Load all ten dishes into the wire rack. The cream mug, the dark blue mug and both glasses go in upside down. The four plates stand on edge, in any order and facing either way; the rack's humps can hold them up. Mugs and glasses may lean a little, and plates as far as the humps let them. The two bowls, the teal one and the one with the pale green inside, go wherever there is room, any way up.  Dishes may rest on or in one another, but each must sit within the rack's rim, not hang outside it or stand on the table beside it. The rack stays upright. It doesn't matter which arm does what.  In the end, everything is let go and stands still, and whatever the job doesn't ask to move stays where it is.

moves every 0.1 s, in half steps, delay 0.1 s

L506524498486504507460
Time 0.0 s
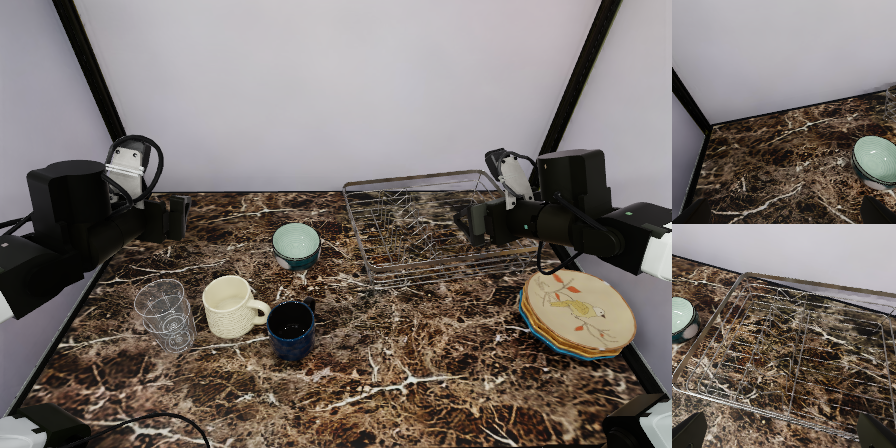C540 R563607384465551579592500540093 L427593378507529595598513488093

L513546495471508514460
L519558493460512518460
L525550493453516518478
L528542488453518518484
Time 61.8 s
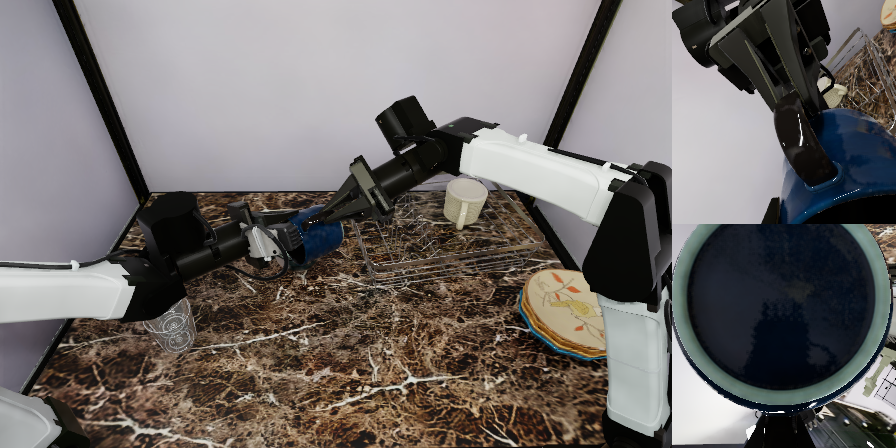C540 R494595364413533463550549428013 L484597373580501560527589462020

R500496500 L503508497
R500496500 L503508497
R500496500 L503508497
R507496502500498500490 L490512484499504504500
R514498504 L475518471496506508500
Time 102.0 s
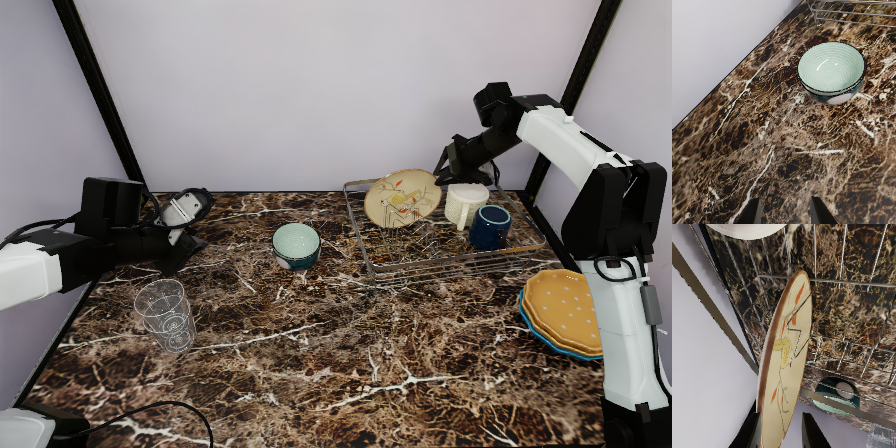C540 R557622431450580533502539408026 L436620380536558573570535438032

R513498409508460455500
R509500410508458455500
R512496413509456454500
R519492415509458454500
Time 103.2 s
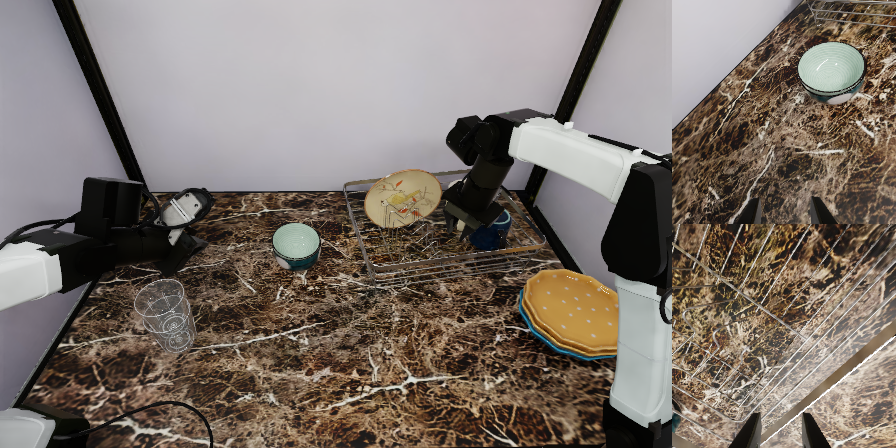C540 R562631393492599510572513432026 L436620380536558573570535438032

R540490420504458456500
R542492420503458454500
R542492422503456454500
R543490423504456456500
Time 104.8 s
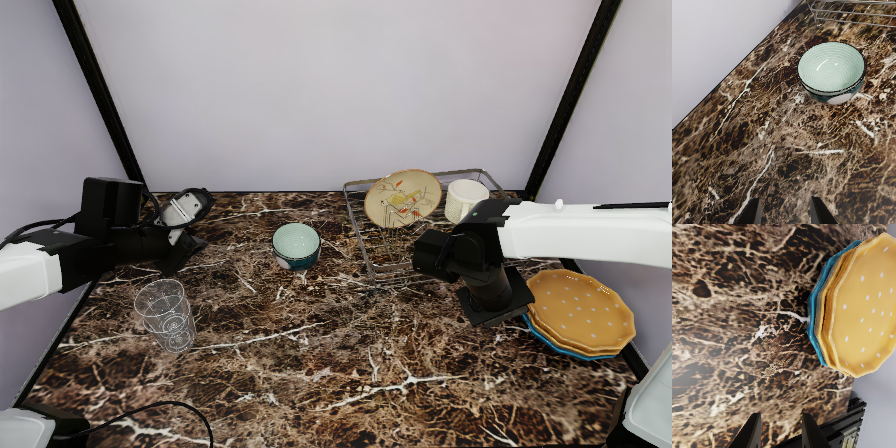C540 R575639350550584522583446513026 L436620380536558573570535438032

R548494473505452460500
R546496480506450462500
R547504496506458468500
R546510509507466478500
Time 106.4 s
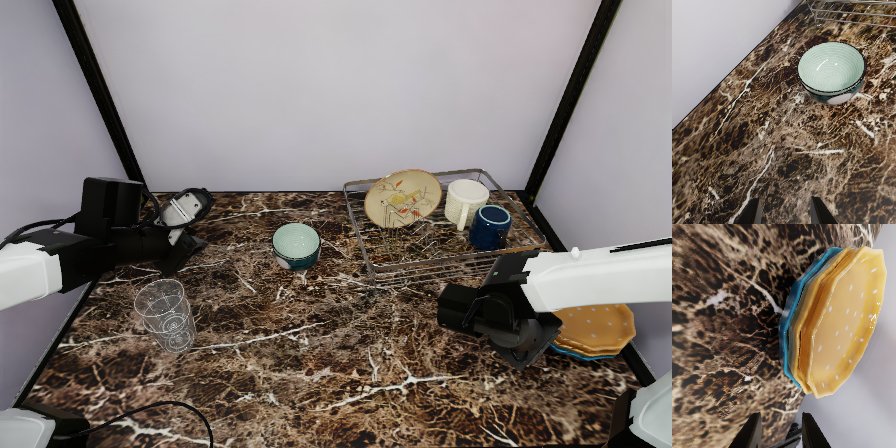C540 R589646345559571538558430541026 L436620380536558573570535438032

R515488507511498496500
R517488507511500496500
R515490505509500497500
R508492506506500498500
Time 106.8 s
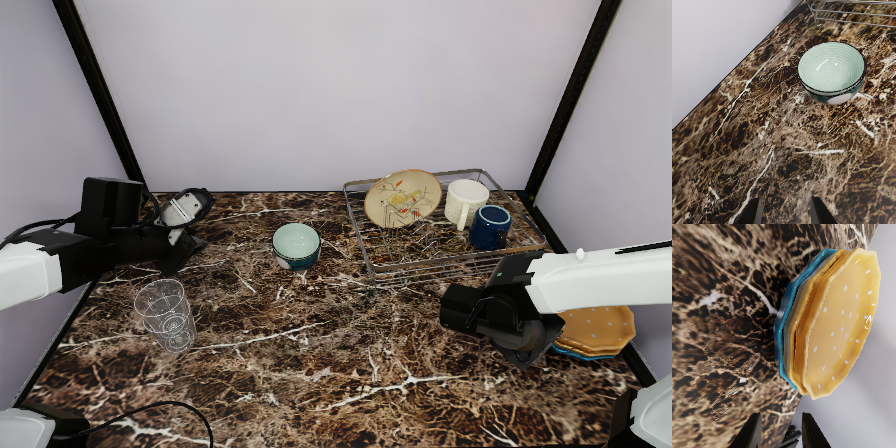C540 R590645346559570540557429540026 L436620380536558573570535438032

R505496502
hold
hold
hold
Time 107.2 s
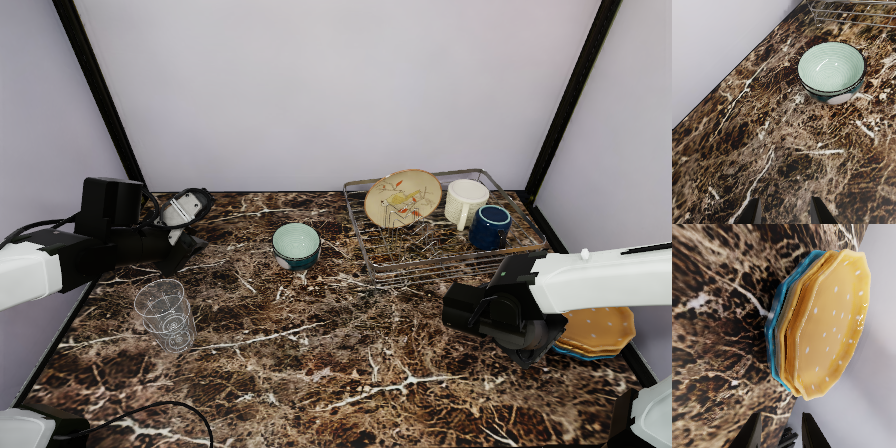C540 R591645346560568541556427539026 L436620380536558573570535438032

hold
R498510511501496502500
R497516527503492503500
R511526532503494503500
R523528536
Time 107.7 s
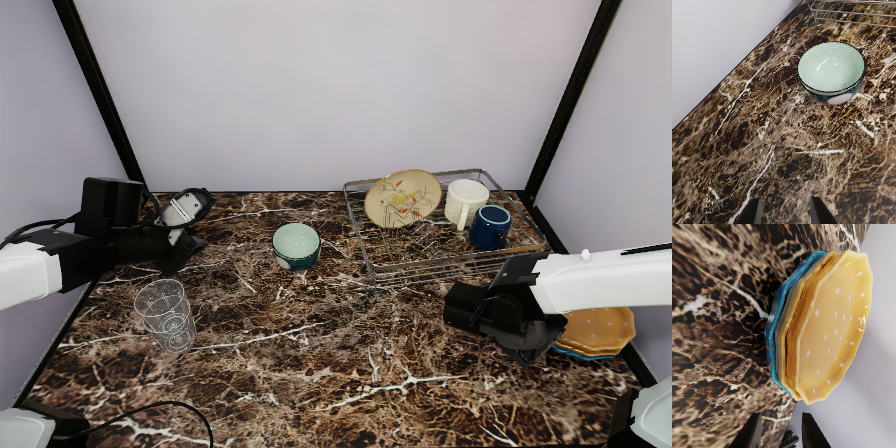C540 R591646347560568542556427539026 L436620380536558573570535438032

R528528532501496502500
R526524531500496500500
R522518526500496500500
R522514522500498500500
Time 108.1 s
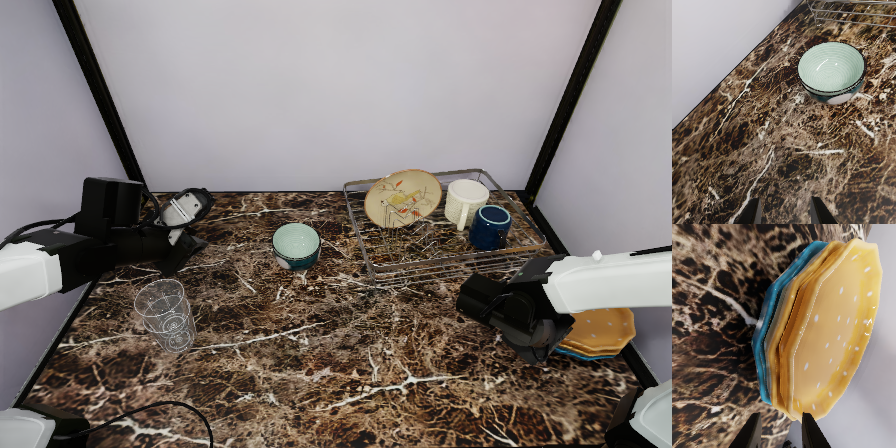C540 R598650351561569540557427538026 L436620380536558573570535438032

R514508514
R502502512
R493500511
R493500509
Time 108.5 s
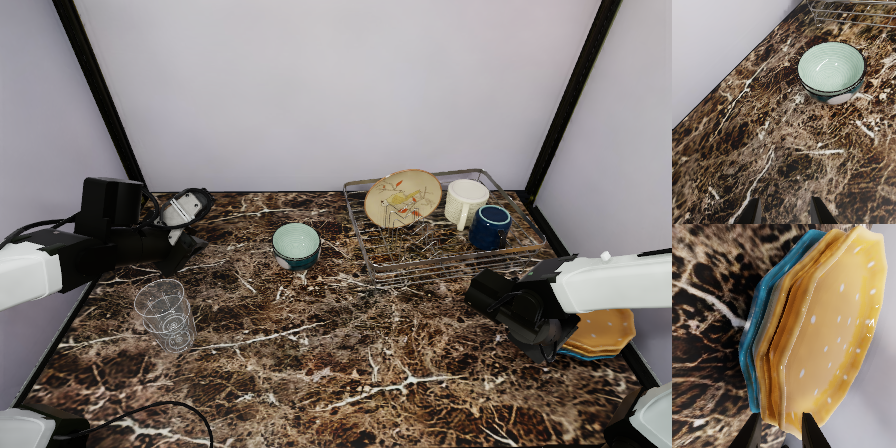C540 R601651352561569539557427538026 L436620380536558573570535438032

R494500506
R494500506
R498500511
R504500518500494500500
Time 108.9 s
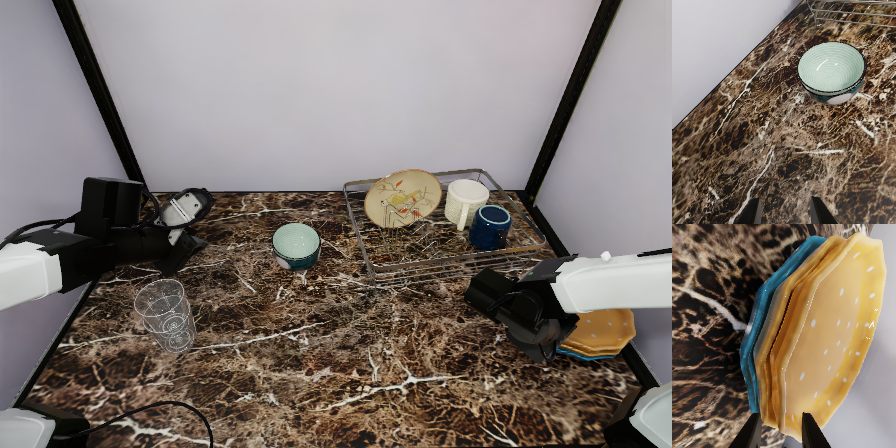C540 R601652352560569540557427539026 L436620380536558573570535438032

R512498521
R519498523
R512498517
R510502518503498501500
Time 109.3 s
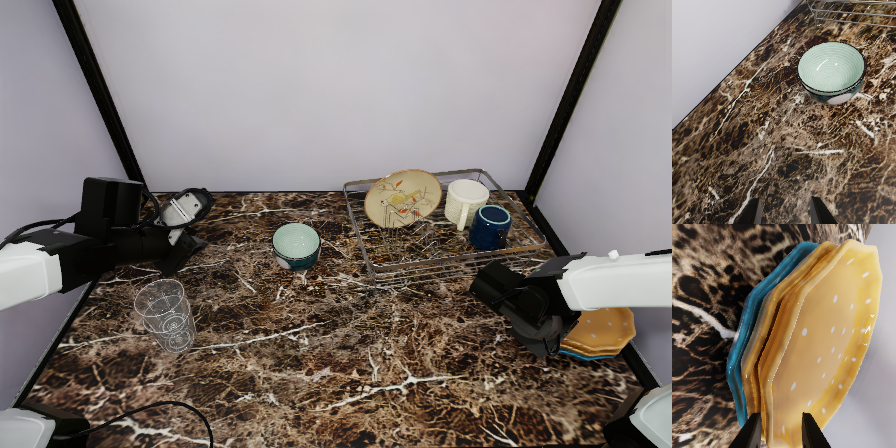C540 R603651355560569541556427539026 L436620380536558573570535438032

R510508516504500501500
R510508516
R510508511
R512510509
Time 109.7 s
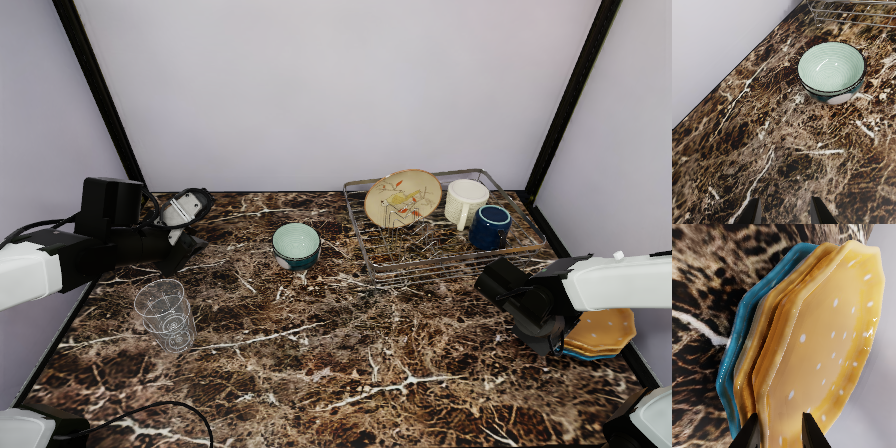C540 R604653356559569541557428540026 L436620380536558573570535438032

R513512506502502499500
R515512505
R510506505501502497492
R508504504501502497492
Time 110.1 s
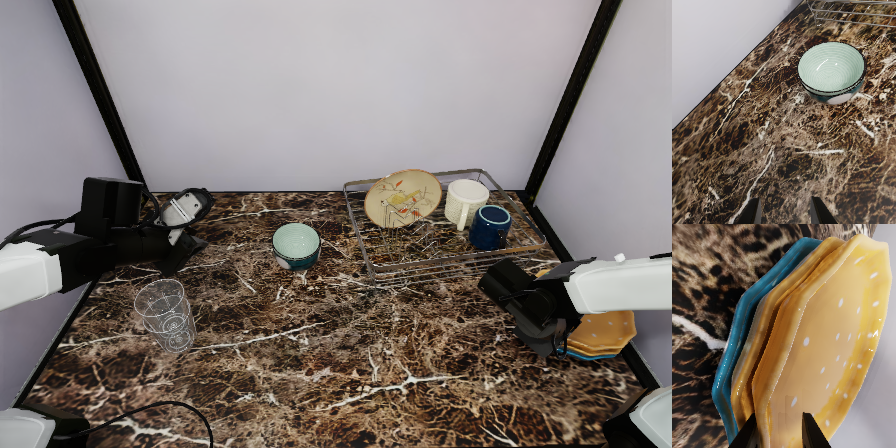C540 R606654356559570541557428539025 L436620380536558573570535438032

R506500504501502497494
R505498507
R506498506
R506498506
R505498507503502497481
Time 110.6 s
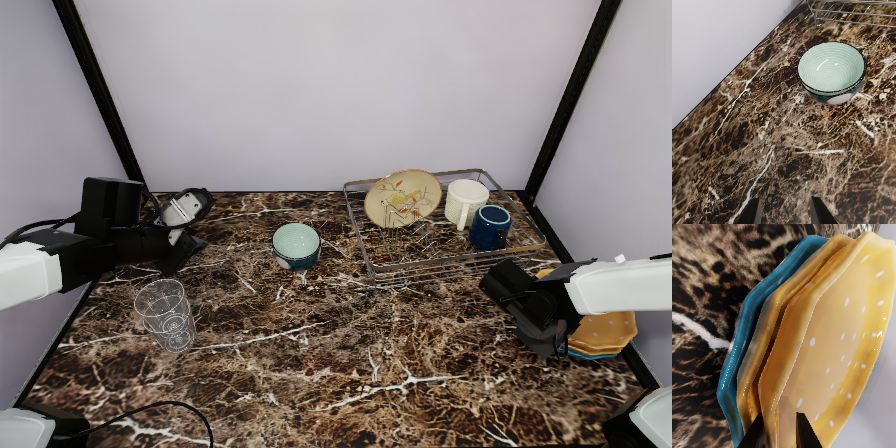C540 R606655356559570540557429540019 L436620380536558573570535438032

R504498505501502497481
R504496505503502497492
R502494506
R498492507
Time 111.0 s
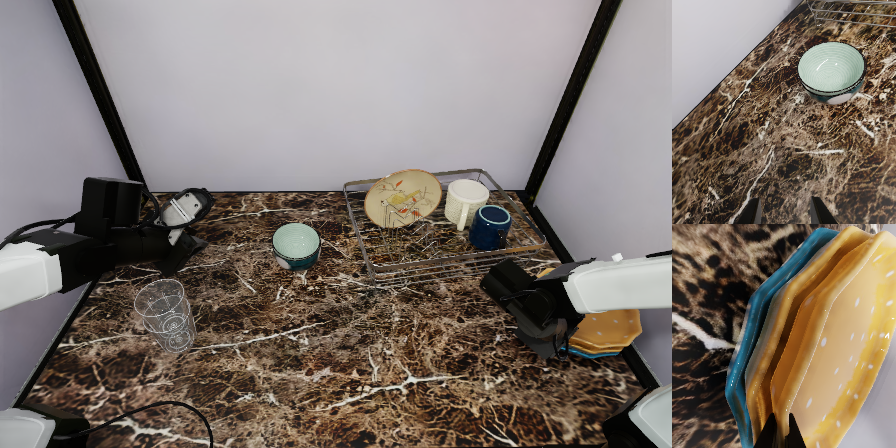C540 R607656356560570539558429540005 L436620380536558573570535438032

R498492507
R498492505
R499492504
R499492504
R501492504
R501492504
R501492504
R501494504
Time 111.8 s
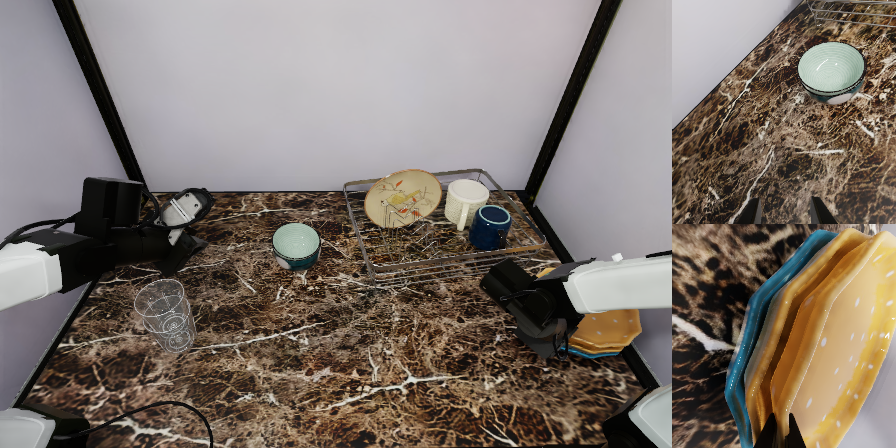C540 R607656356560570539558429540005 L436620380536558573570535438032

R501494504
R499496503
R499496503
R499498503
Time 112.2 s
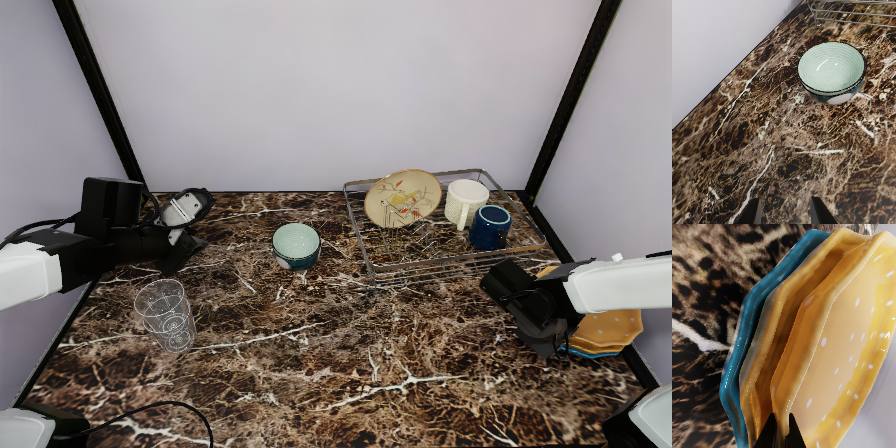C540 R607655357561569540557428539005 L436620380536558573570535438032

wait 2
R502480495494500496496
R506460487489500493496
R498428494490500495496
R490404501493502498496
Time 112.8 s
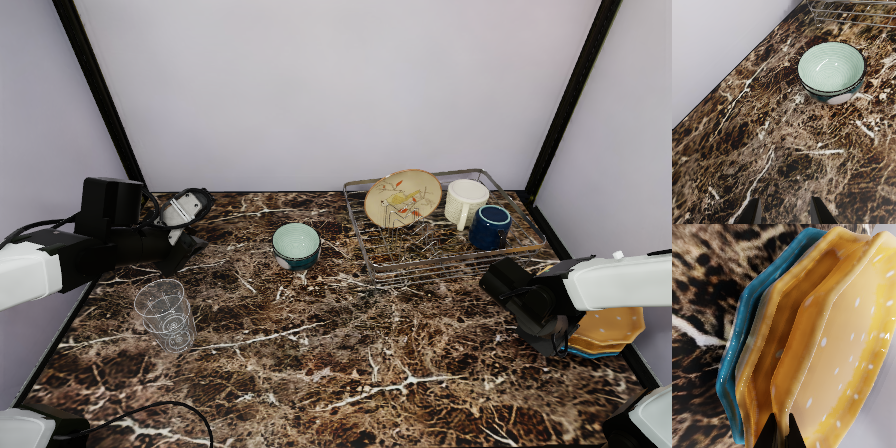C540 R607653356561569538556428540005 L436620380536558573570535438032

R480402509503508509496
R474410509509514520496
R474430499512520530496
R472442493513524538496
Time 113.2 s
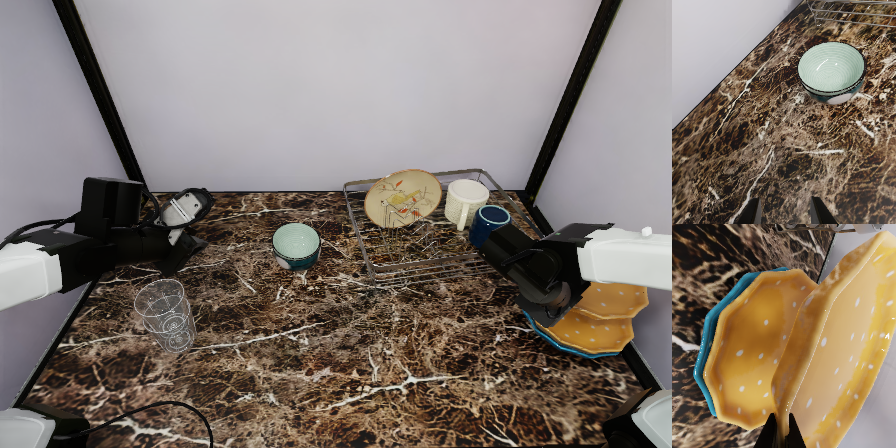C540 R603637361559569542561428532005 L436620380536558573570535438032

R467452490514524546496
R461458492514524552496
R456460494515524554496
R453458498514524557496
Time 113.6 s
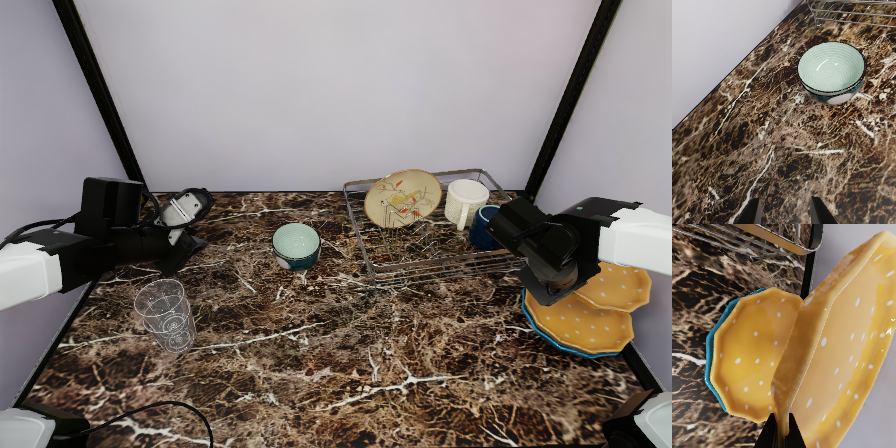C540 R601628363554572544573434517005 L436620380536558573570535438032

R451458500514524559496
R448456501514524559496
R446454504517524560496
R445452507517522560496
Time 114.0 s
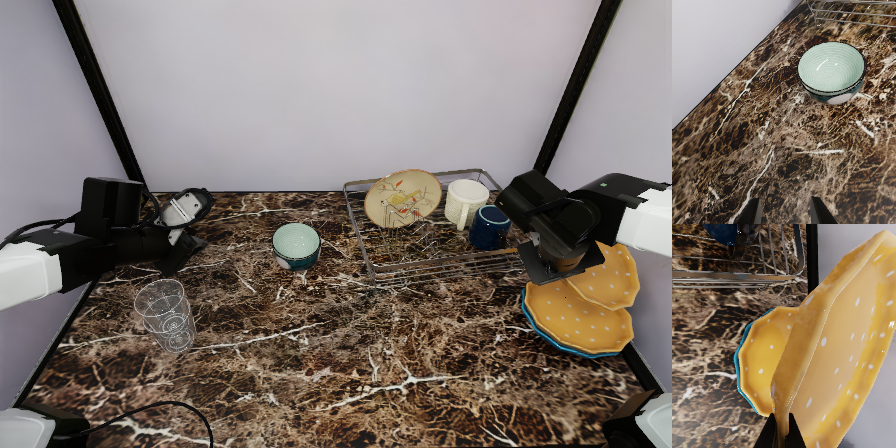C540 R595619365543577548588453497005 L436620380536558573570535438032

R443450512517522562496
R440448515516520562496
R437444520516520564496
R434442523516518564496
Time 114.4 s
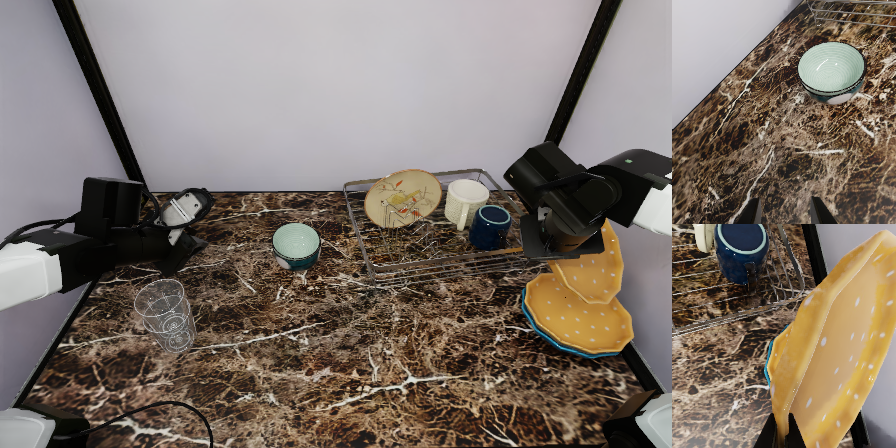C540 R590610367532578553595475480005 L436620380536558573570535438032

R431444528516516564496
R427444534516516564496
R423446542516514564496
R419444547516514564496
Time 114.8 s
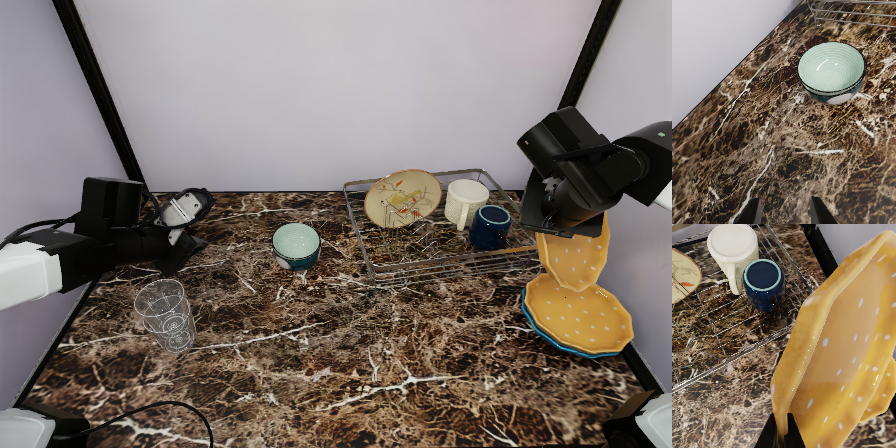C540 R585600371521577560594501466005 L436620380536558573570535438032

R415442555517512566496
R410436563519512567496
R406432571520510569496
R403430579523510570496
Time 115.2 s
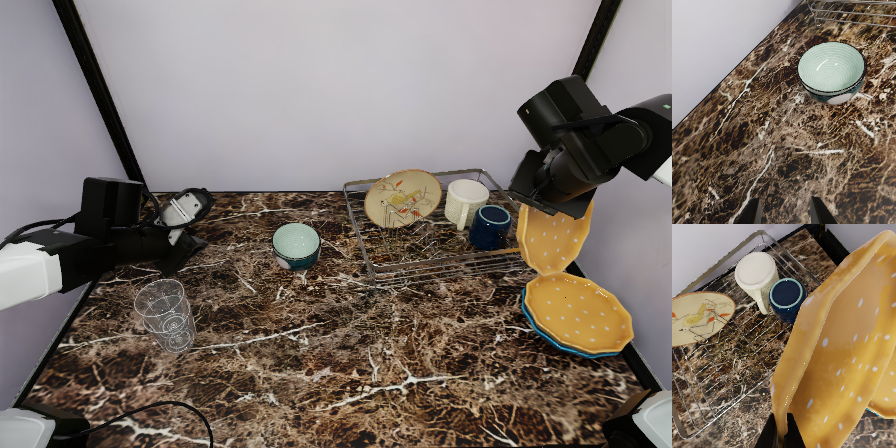C540 R579592377514575565586523455005 L436620380536558573570535438032

R399430586523510572496
R398428591526510574496
R399430593526508574496
R400432595525506572496
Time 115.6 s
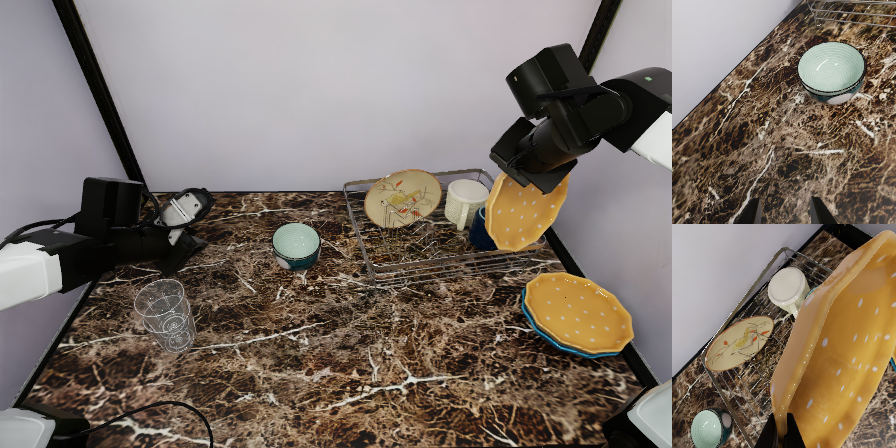C540 R571585387507571570571546447005 L436620380536558573570535438032

R411440578522500562496
R410440582524498562496
R410442587524500564496
R416442580522496558496
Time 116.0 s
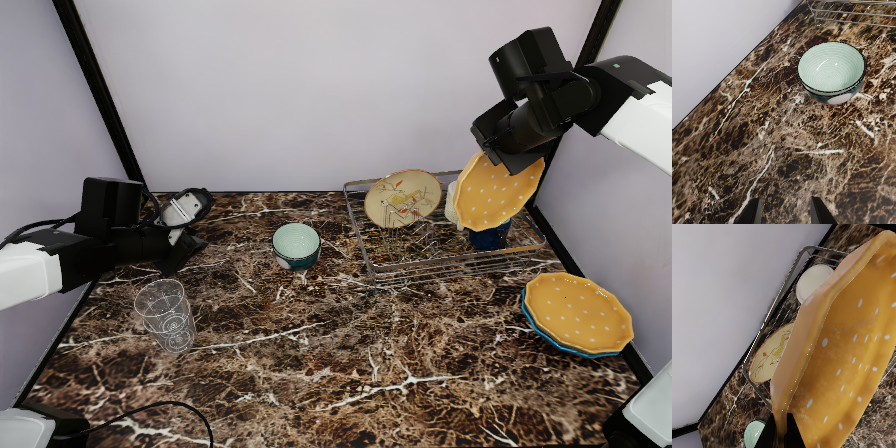C540 R564582397502567575556561444005 L436620380536558573570535438032

R411444591526498561496
R410444593526498563496
R416444587526496561496
R414448594526496563496
